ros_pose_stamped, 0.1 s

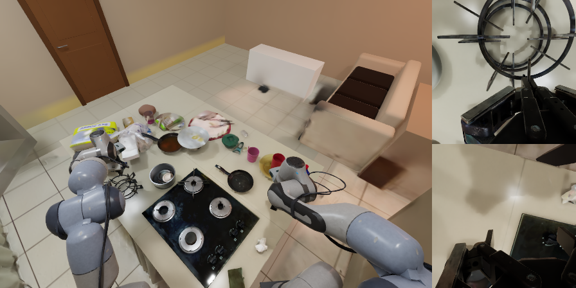R 392 -344 207, 0 0 -100, -87 50 0, 88. L 676 559 132, -1 3 -100, -8 100 3, 4. Camera -42 -4 1139, 68 -4 -73, -6 -100 0
right_pose: {position: {x: 0.3916, y: -0.3440, z: 0.2065}, orientation: {x: -0.499, y: 0.866, z: -0.001, w: 0.001}}
right_gripper: {position: 0.0879}
left_pose: {position: {x: 0.6758, y: 0.5586, z: 0.1322}, orientation: {x: 0.039, y: -0.999, z: -0.013, w: 0.004}}
left_gripper: {position: 0.0041}

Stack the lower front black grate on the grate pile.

right_pose: {position: {x: 0.3915, y: -0.3440, z: 0.2066}, orientation: {x: -0.499, y: 0.866, z: -0.001, w: 0.001}}
right_gripper: {position: 0.0875}
left_pose: {position: {x: 0.6833, y: 0.5494, z: 0.1216}, orientation: {x: 0.027, y: -1.000, z: 0.000, w: -0.001}}
left_gripper: {position: 0.0000}
